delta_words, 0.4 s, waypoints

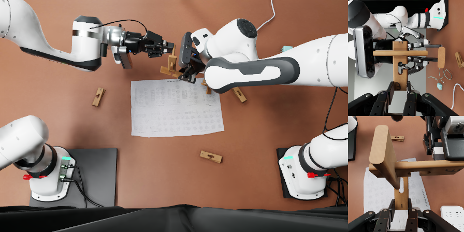R 40 866 474, -49 87 6, 13 1 99, 27. L -4 789 542, 99 0 -16, 0 100 -1, 27. Camera 1102, 1 94 33, 100 -1 0

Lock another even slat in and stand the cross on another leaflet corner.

R left 1 near 1 tipaway 0 close 27 L close 27
